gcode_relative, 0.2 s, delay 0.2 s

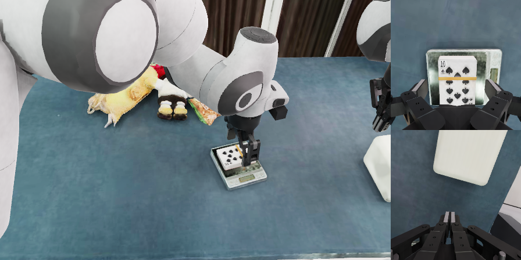R 427 -402 205, 0 0 -100, -95 -32 0, 1. L 485 -125 48, 1 0 -100, -95 -32 -1, 85. Camera -108 5 735, 69 -2 -72, -1 -100 2

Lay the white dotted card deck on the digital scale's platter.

T1 G91 G1 X0.0 Y0.0 Z0.0 A0.0 B0.0 C0.0 S0.0
T2 G91 G1 X-0.1 Y-1.0 Z23.4 A0.0 B0.0 C0.0 S85.0
